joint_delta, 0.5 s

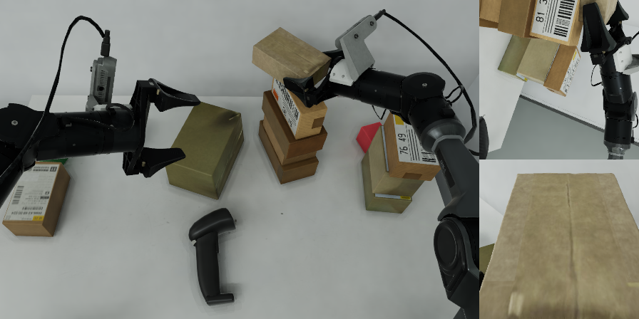R joints -2 112 -93 74 46 -88, 529 -156 255, 64 66 -38, 71 -70 0, 93. L joints -12 84 -75 -66 55 -26, 343 60 317, 39 -83 -41, 36 -27 89, 93. Camera -19 -9 779, 55 -3 -83, -1 -100 3

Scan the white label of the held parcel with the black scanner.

R506507484495496510458 L328506477869393280499
